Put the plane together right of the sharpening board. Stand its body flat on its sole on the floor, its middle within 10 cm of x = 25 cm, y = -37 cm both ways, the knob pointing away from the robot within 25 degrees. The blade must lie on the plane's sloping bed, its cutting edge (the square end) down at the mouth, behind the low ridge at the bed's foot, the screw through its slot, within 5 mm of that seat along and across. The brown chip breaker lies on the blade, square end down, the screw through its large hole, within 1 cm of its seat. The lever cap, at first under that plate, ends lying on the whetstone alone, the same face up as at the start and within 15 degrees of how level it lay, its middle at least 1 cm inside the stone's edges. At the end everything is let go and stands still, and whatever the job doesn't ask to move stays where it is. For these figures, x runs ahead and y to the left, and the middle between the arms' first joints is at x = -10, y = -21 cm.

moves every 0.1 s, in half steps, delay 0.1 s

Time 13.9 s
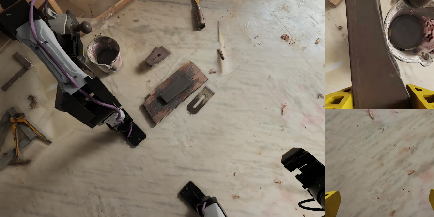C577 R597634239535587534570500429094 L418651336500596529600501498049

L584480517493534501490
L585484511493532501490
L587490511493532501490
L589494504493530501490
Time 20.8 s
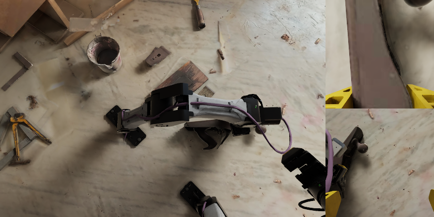C577 R597634238535587534570500429094 L575694278525597502512499401049

L497554506507496502490
L497554506507496502533
L497554506508496503533
L496554507507496504529
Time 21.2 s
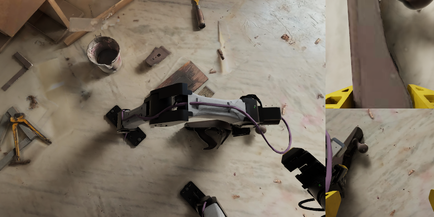C577 R597634238535587534570500429094 L577694278529596502512498401066

L469562508508496517500
L456566509508496523500
L450570508509494527500
L447572508508494529500
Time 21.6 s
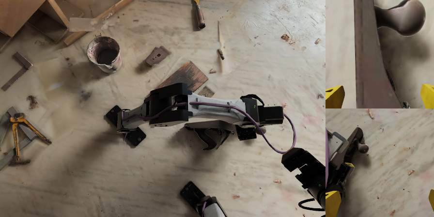C577 R597634238535587534570500429094 L582692278537593501512497401081

L445572508509496530500
L445572508509496530500
L445572508509496530500
L445572508509496530500
L445572508509496530500
L445572508509496530500
L446570507508496529500
L453560506506496524500
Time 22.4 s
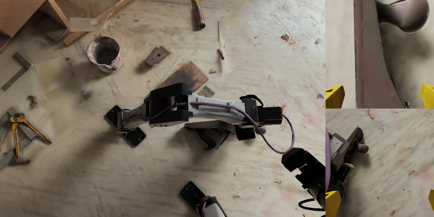C577 R597634238535587534570500429094 L580694278534594502513498401081

L472544505505498517500
L483534505504498513500
L484532504502498511500
L486532502502498511500
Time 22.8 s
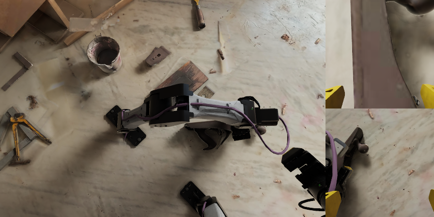C577 R597634238535587534570500429094 L577696279529596503514499401081

L487532504504498510500
L487532504504498510500
L487532504504500510500
L487532504504500510500
L486532502504500510500
L486532502502500511500
L486532502502500511500
L486532502504500510500
L489480502503500509500
L489430502503500506500
L480380516504496504500
L472348529504494499500
L434370570507486496500
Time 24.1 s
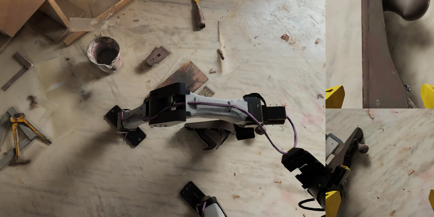C577 R597634238535587534570500429094 L577686279530595503514499401081

L406402608511478495500
L385446644514470495500
L387474654516470493500
R516522523517508506500 L395492648516472491500
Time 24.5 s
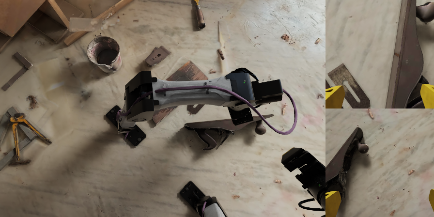C577 R597634238535587534570500429094 L564668294535593510527500404081

R534546548535514514500 L405494644516474485500
R553574579557524523490 L407492640518476481500
R569576602576530525490 L404490637520476478500
R567572612588532527488 L397494627520478478500
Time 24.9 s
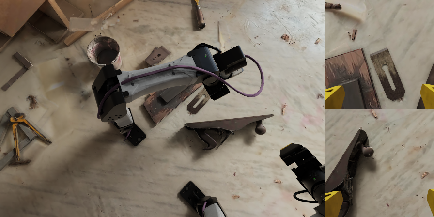C577 R600646243529586542563516424088 L544667317537590522545504411081

R566564614597532530494 L393498620520480478500
R544560599599526535489 L388504608519482479500
R526556588599522538492 L384508601518484478500
R490548568598512543489 L379514590516486479500
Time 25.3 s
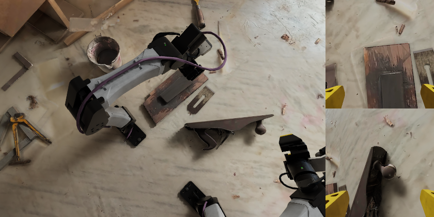C577 R605666255522571567541556428074 L522667336540584537561505421081

R463540551596504547493 L376518584518488481500
R430524528591496547490 L382532579518490481500
R405512510585488546494 L389544577518492481500
R409502520571484535493 L426568564513498485500
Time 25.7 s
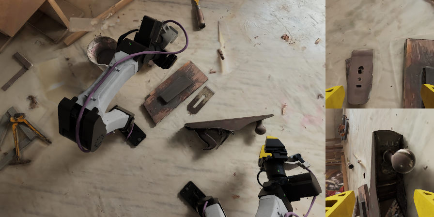C577 R596683259511545589511588454061 L497672349539578548575503433081

R423500532559482524500 L459584553513504488500
R460488546541486505500 L493576539512510492500
R482480550531490492500 L505562531510510493500
R500466538525494482500 L506524530514508495500
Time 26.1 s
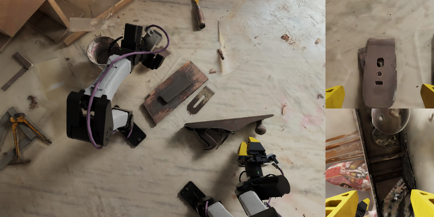C577 R583691261500526597492596474056 L488686354541577549577500436081

R509464521519500482500 L508504526514508495500
R511468509512502486500 L505500517510506496500
R507478504507502490500 L502506511506504497500
R503488503504500496500 L501510507
